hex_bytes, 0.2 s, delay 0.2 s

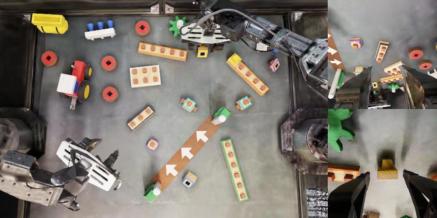R 121 831 293, -1 99 -12, 100 1 -4, 52. L -152 712 -15, 21 92 33, -84 0 54, 45. Camera 861, 0 99 12, 100 1 0

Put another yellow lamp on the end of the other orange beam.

7FB8037F78008008002F18008008008008008004CE
